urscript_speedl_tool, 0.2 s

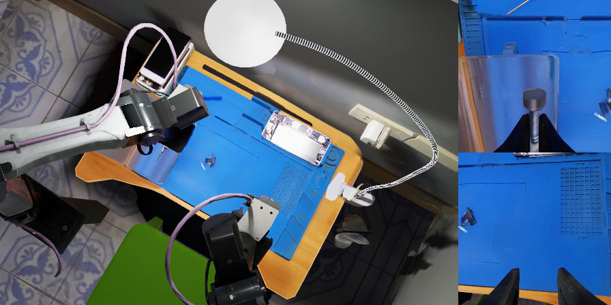R 37 857 -2, 17 82 54, 88 12 -46, 28. L -119 894 188, 10 98 16, 87 -1 -50, 6. Camera 975, 0 99 15, 100 0 0

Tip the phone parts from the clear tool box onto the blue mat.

speedl(in_tool([-0.001, 0.000, 0.001, 0.00, 0.00, 0.00]), a=5) # right
rq_move(177) # right
speedl(in_tool([0.001, -0.002, 0.002, 0.00, 0.00, 0.00]), a=5) # left
rq_move(255) # left
